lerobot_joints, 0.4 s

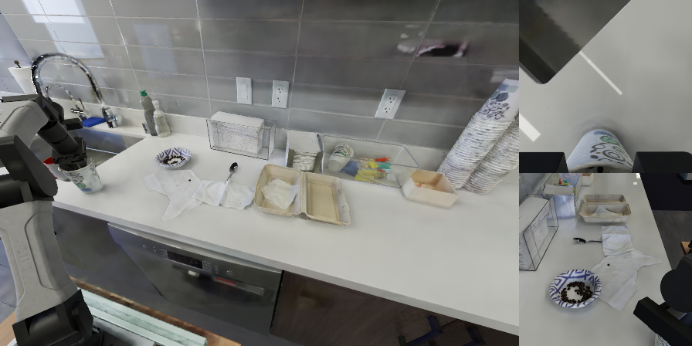R joints 47 134 140 -75 0 0, 330 356 71, 24 26 -94, 73 -68 0, 15. Camera 22 -369 482, 76 22 -61, 30 -95 3
{"j1.pos": 47.1, "j2.pos": 133.6, "j3.pos": 139.6, "j4.pos": -75.1, "j5.pos": 0.0, "j6.pos": 0.2, "grip.pos": 21}

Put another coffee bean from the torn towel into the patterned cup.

{"j1.pos": 47.1, "j2.pos": 133.3, "j3.pos": 139.9, "j4.pos": -75.1, "j5.pos": -0.2, "j6.pos": 0.2, "grip.pos": 22}
